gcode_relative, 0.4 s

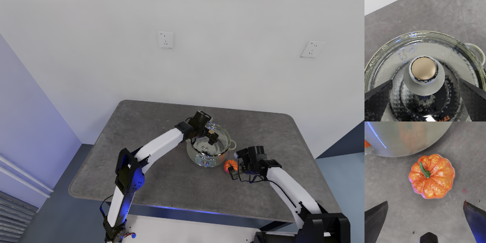R 314 -238 97, 38 20 -90, 45 -89 0, 88. L 443 -68 215, 56 -47 -68, -63 -77 1, 78. Camera -90 37 855, 68 4 -73, 9 -100 3

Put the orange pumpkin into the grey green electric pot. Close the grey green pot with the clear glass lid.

T1 G91 G1 X19.7 Y4.7 Z-21.6 A0.8 B-2.1 C-0.3 S88.4
T2 G91 G1 X15.1 Y-11.4 Z-13.1 A0.4 B0.4 C0.0 S63.5
